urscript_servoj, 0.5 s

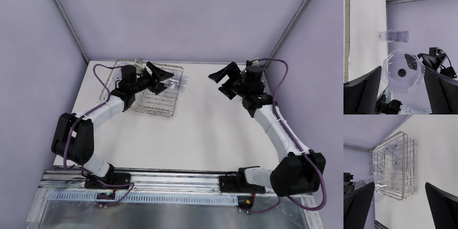R joints 8 74 61 -12 -14 52, 386 -175 262, 84 37 -40, -10 -62 -78, 89. L joints -20 90 59 19 29 -75, 394 40 258, 63 -75 -18, 0 -23 97, 68. Camera -150 14 889, 50 1 -87, 3 -100 1
servoj([0.1480, 1.2851, 1.0631, -0.2098, -0.2395, 0.9020]) # right
rq_move(2) # right
servoj([-0.3491, 1.5724, 1.0302, 0.3329, 0.5133, -1.3156]) # left
rq_move(61) # left

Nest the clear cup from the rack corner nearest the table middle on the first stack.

servoj([0.4828, 1.3158, 0.7975, 0.4970, -0.1261, 1.5676]) # right
rq_move(0) # right
servoj([-0.3942, 1.5320, 0.9778, 0.5327, 0.3448, -1.5701]) # left
rq_move(114) # left
